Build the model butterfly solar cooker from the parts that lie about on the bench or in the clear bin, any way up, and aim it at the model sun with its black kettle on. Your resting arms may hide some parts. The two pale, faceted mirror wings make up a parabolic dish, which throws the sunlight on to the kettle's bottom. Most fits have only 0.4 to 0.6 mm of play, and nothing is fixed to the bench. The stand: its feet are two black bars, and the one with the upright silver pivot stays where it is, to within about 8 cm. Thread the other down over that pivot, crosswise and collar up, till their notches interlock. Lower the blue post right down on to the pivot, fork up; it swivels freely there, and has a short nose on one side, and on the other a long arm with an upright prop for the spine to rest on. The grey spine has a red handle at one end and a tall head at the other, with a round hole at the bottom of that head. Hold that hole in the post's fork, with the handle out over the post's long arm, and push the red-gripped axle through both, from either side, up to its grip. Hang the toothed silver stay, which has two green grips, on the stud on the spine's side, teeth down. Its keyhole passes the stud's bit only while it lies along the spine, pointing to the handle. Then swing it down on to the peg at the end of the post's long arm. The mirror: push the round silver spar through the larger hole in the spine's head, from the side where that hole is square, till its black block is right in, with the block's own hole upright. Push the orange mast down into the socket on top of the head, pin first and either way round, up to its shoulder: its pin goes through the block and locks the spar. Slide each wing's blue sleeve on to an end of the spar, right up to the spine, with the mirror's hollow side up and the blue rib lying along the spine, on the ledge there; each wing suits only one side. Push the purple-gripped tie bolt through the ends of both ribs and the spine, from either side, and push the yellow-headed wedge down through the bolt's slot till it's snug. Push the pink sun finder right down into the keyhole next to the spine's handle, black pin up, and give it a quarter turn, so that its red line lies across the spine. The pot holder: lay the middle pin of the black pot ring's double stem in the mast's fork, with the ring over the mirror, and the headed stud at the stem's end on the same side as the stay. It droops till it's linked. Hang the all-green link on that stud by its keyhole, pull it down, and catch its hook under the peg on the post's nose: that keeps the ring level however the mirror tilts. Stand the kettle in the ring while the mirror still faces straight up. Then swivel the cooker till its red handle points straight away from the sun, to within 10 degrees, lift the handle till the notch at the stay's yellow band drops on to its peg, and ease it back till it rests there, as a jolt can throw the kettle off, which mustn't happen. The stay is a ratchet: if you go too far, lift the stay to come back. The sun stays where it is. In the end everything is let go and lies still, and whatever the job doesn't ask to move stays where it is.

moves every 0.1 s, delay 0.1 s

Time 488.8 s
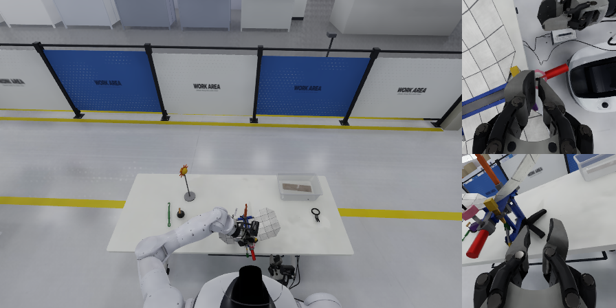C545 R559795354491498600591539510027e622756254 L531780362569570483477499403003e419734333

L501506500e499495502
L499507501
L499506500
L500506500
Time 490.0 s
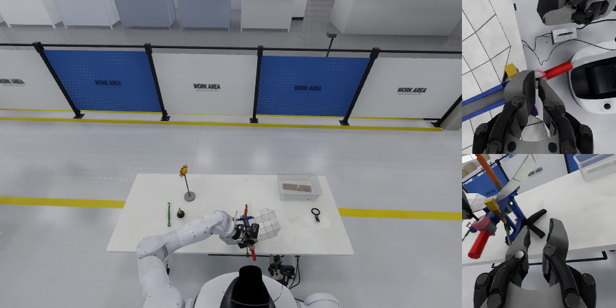C545 R559795354491498600591539510027e622756254 L531785362569570483477499403003e419734334

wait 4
L499501500501494501498
L500501500502489501498
L499501499502487501498
L499501499502487501498
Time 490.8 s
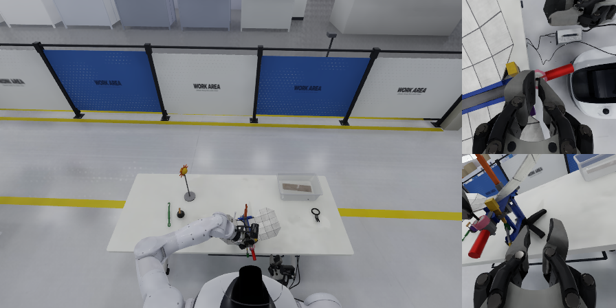C545 R559795354491498600591539510027e622756254 L531785362570571491487500401003e417734332

L499501499501487501498
L499501499501486501498
L499501499501486500498
L498501499500486500498
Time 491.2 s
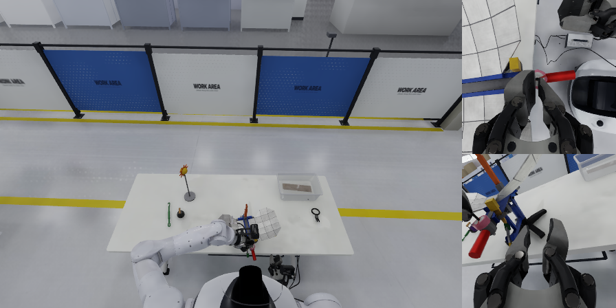C545 R559795354491498600591539510027e622756254 L531785362570571507508502400003e415736329

L498501499500486500498
L499501499500486500498
L499501499500486500498
L499501499500487500498
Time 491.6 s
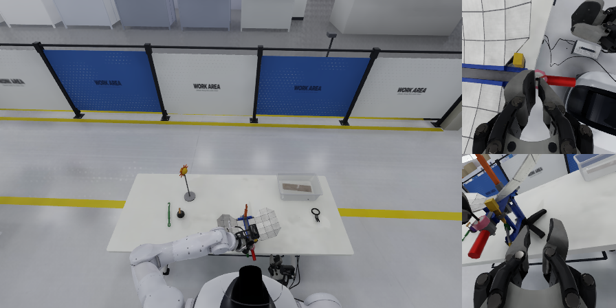C545 R559795354491498600591539510027e622756254 L531785362567571521528502404003e414739327

L500501499500487500498
L500501499500487500498e506514494
L500501499500488500498e506513495
L501501499500489499498
